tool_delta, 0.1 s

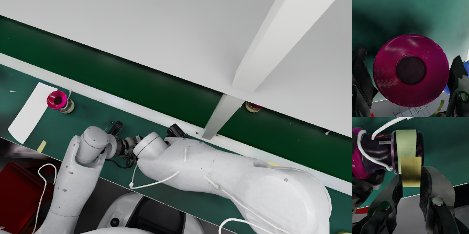R -61 818 66, -5 100 4, 70 6 -71, 19. L -119 882 119, 57 82 8, 64 -50 58, 81. Camera 919, 0 96 27, 100 0 0

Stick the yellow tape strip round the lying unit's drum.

R497493501500500500494 L500500500500500500460
